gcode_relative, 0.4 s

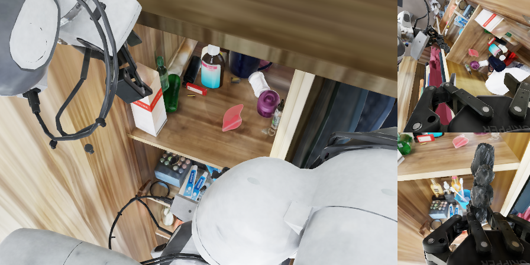R 280 59 -34, 85 -7 -52, -15 -98 -12, 25. L 291 189 400, 38 -23 -90, 87 43 26, 88. Camera -105 6 835, 56 13 -82, 22 -98 0

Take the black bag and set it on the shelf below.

T1 G91 G1 X-4.2 Y-1.0 Z-3.6 A-0.6 B1.3 C0.9 S0.2
T2 G91 G1 X-5.3 Y16.2 Z42.8 A0.5 B-2.4 C1.3 S88.4
